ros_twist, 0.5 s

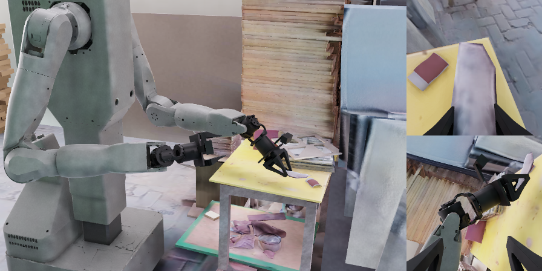R 529 -104 743, 70 71 -1, 29 -31 -91, 64. L 739 18 625, 72 -25 -64, -32 -95 0, 38. Base. Camera 903 -1496 1307, -28 90 -34, 96 30 0

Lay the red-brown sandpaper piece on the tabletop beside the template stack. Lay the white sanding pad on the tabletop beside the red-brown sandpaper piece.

right_twist: {linear: {x: 0.000, y: 0.000, z: 0.000}, angular: {x: 0.00, y: 0.00, z: 0.00}}
right_gripper: {position: 0.064}
left_twist: {linear: {x: 0.018, y: -0.023, z: -0.074}, angular: {x: 0.03, y: 0.17, z: 0.05}}
left_gripper: {position: 0.028}
cmd_vel: {linear: {x: 0.000, y: 0.000}, angular: {z: 0.000}}
